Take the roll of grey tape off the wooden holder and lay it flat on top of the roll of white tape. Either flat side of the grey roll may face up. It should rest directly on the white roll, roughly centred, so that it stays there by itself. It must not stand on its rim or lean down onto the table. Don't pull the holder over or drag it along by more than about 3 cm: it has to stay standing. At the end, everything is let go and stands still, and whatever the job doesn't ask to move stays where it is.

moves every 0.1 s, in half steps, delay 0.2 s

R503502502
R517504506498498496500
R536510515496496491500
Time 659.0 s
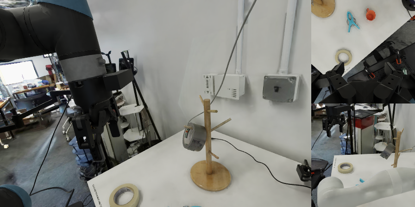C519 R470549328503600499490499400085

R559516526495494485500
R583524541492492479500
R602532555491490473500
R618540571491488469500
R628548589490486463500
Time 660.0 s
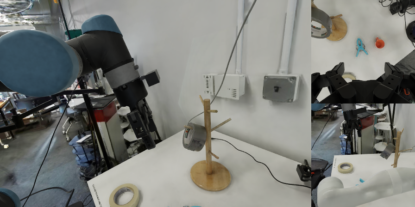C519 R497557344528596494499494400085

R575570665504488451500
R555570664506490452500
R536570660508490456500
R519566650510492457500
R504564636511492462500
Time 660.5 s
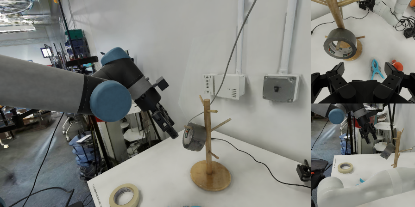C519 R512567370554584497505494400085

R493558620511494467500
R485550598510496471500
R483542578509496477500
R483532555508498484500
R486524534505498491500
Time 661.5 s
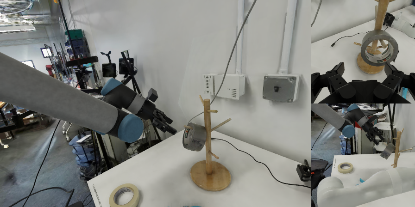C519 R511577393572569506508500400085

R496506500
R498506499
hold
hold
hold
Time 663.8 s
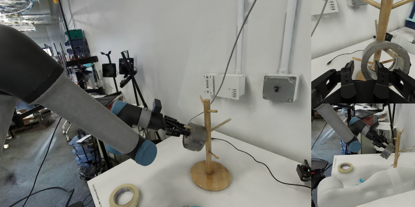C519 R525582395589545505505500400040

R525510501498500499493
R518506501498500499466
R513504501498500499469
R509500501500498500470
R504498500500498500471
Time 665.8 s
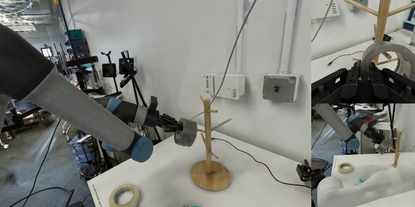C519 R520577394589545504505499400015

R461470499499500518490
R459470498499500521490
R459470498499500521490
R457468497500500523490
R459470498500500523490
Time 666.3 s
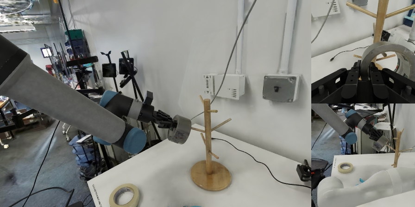C519 R515573394585552504505499400015

R459470498500498523490
R459470498500498523490
R456468499500498523490
R458468500500500523490
R469474500500500516490
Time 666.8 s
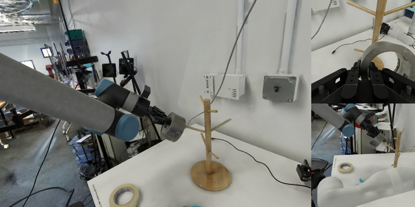C519 R509570394578563504506499400015

R478478501500500512490
R487484502
R493488503
R496490502
R498490503
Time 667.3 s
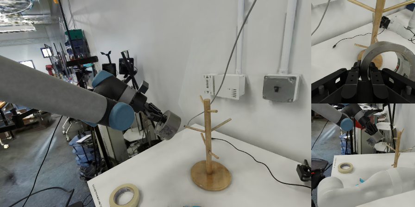C519 R505568393573568503505499400015

R498492503
R501494503
hold
hold
hold
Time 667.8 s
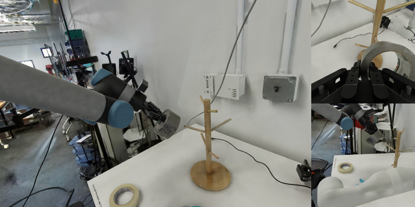C519 R505566394573568504506499400015

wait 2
R490520497500498504490
R464568490496496521490
R418634476495492546490
R363698457493490573490
R378674459493492566490
R331700440492496582490
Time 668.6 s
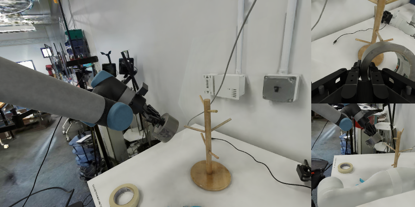C519 R499576393565576505508499400015

R295706422493500592490
R328662433494502576490
R303658423492508582490
R308632423493510577490
R330606432495510567490
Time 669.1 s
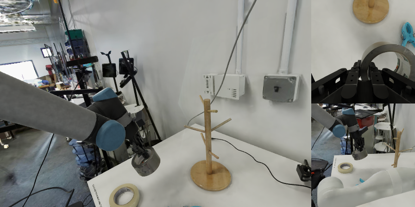C519 R474604384528596503511500401015

R376572450496510549490
R420542466499506529490
R456522480498504515490
R479512488498502508490
R489506491
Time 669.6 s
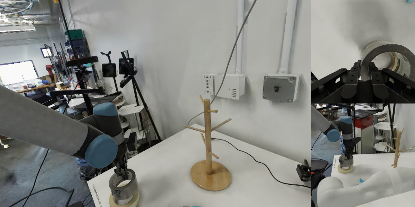C519 R455616377502600501507500400015

R494504494
R496504495
R498502496
hold
hold
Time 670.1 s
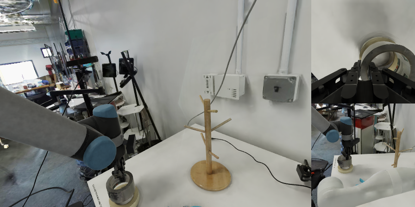C519 R452617376500600500506500400015

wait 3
R505512503
R507522504
R507526504
R503528502
R502528501
R501524498
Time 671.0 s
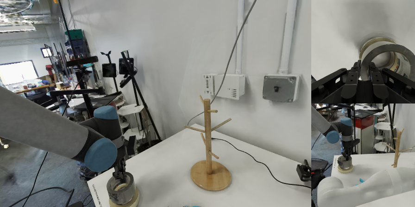C519 R453619376500600500506500400015

R501522498
R501518498
R500514500
R500510500500500500530
R500506500500500500530
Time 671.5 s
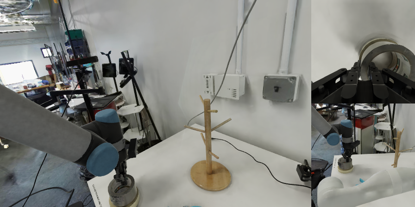C519 R453622376500600500506500400015

R498504499500500500537
R498502499500500500537
R498488499500500500540
R500476500500500500533
R500476500500500500520
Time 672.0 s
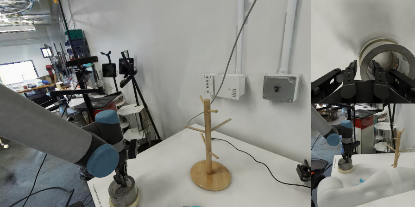C519 R453623376500600500506500400046

R500468500500500500533
R502462501500500500530
R502454501500500500524
R503450502500500500520
R503446502500500500512
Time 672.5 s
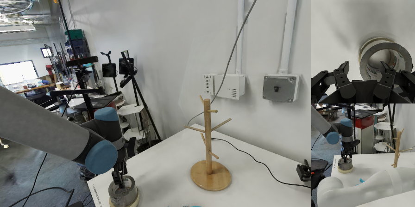C519 R453620376500600500506500400069

R503446502
R502444504
R501444503
R501454503
R501466503
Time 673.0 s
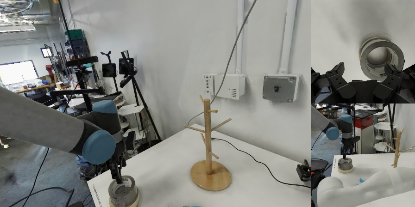C519 R453613376499600499506499400085

R502476501
R501484503
R501490503
R502492504
R502494504
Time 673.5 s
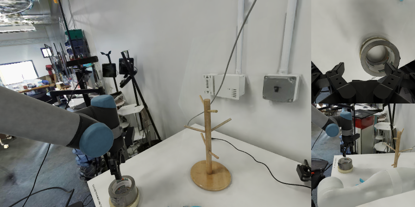C519 R453608376499600499506499400085

R501494503
R502496501
hold
hold
hold
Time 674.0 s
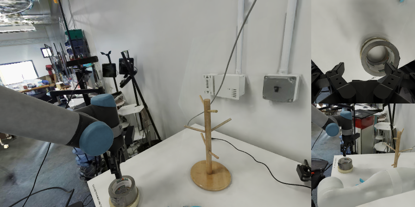C519 R453607376500600500506500400085

hold
hold
hold
hold
hold
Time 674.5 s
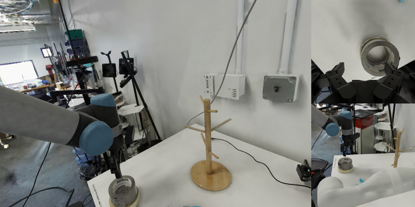C519 R453607376500600500506500400085

hold
hold
hold
hold
hold
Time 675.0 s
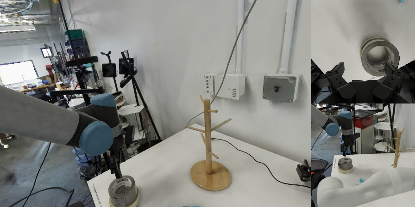C519 R453607376500600500506500400085

hold
hold
hold
hold
hold
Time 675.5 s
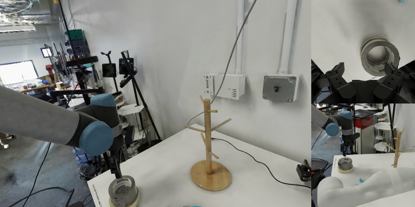C519 R453607376500600500506500400085

done
